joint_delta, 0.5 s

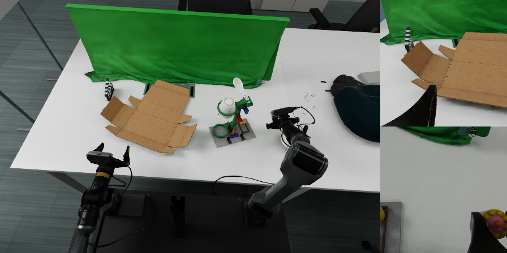R joints -29 101 -49 -70 -29 34, 429 -421 115, 84 5 -54, 20 -96 22, 26. L joints -1 2 1 0 14 5, 185 299 155, 97 0 -23, -2 -100 -8, 100. Camera -167 -20 934, 52 2 -85, 7 -100 2

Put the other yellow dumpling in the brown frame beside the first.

R506517521339377583494
